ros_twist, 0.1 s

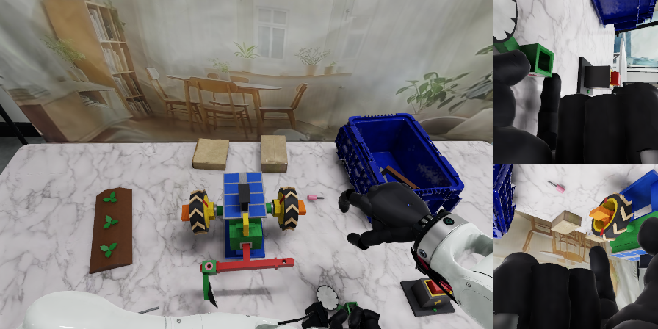R 395 -210 221, 9 54 -83, -99 -5 -14, 41, tips -24 -130 200, -11 -178 196, -30 -137 94, -13 -136 82, 2 -128 80. L 294 -241 21, 77 -11 -63, -7 -99 9, 24, tips -32 150 185, -21 172 180, -29 139 86, -18 136 76, 1 130 70. Camera 86 -10 715, 68 0 -73, -1 -100 0

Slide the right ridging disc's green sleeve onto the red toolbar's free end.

right_twist: {linear: {x: 0.000, y: 0.000, z: 0.000}, angular: {x: 0.00, y: 0.00, z: 0.00}}
right_gripper: {position: 0.044}
right_thumb: {thumb_x: 0.000, thumb_y: 0.000, thumb_z: 0.000}
right_index: {index_x: 0.000, index_y: 0.000, index_z: 0.000}
right_middle: {middle_x: 0.000, middle_y: 0.000, middle_z: 0.000}
right_ring: {ring_x: 0.000, ring_y: 0.000, ring_z: 0.000}
right_little: {little_x: 0.000, little_y: 0.000, little_z: 0.000}
left_twist: {linear: {x: 0.000, y: 0.000, z: 0.000}, angular: {x: 0.00, y: 0.00, z: 0.00}}
left_gripper: {position: 0.024}
left_thumb: {thumb_x: 0.000, thumb_y: 0.000, thumb_z: 0.000}
left_index: {index_x: 0.000, index_y: 0.000, index_z: 0.000}
left_middle: {middle_x: 0.000, middle_y: 0.000, middle_z: 0.000}
left_ring: {ring_x: 0.000, ring_y: 0.000, ring_z: 0.000}
left_little: {little_x: 0.000, little_y: 0.000, little_z: 0.000}
